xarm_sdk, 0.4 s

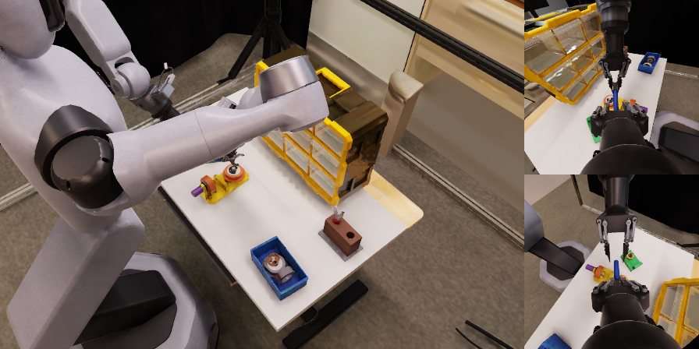R 381 33 126, -13 40 -90, 86 50 10, 18. L 353 80 142, 40 -55 -74, -86 -50 -9, 39. Camera -55 -728 1128, 38 50 -78, 79 -61 0
right.set_servo_cartesian([381.4, 33.1, 126.0, 173.8, -24.5, 123.0])
right.set_gripper_position(167)
left.set_servo_cartesian([352.9, 79.5, 141.9, -172.7, -42.0, -64.8])
left.set_gripper_position(373)

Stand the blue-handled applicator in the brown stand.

right.set_servo_cartesian([386.4, 14.0, 153.1, 174.0, -24.5, 122.9])
right.set_gripper_position(0)
left.set_servo_cartesian([305.2, 83.0, 153.7, -174.6, -41.4, -70.4])
left.set_gripper_position(0)
